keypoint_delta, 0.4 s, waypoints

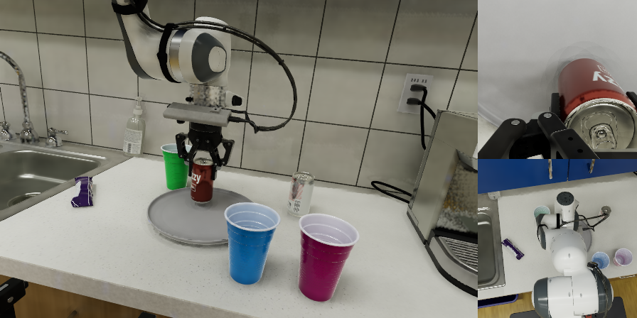R -66 248 646, -1 100 -1, -98 0 20, 57. Camera 333, 3 30 96, 100 -9 0

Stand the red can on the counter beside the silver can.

R499453496462500509540500493
